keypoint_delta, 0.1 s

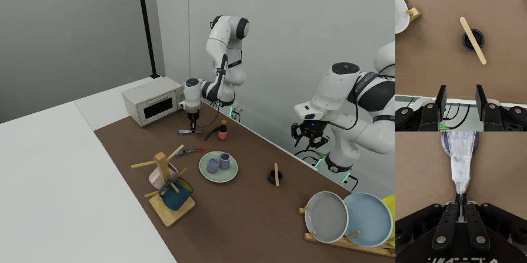R -24 771 872, 0 100 -1, -1 1 100, 6. L 448 556 529, 0 100 0, -72 0 70, 39. Camera 787, 0 66 75, 100 0 0

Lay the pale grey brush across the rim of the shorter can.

R508454481502501511497500498 L500500500497500503503500497
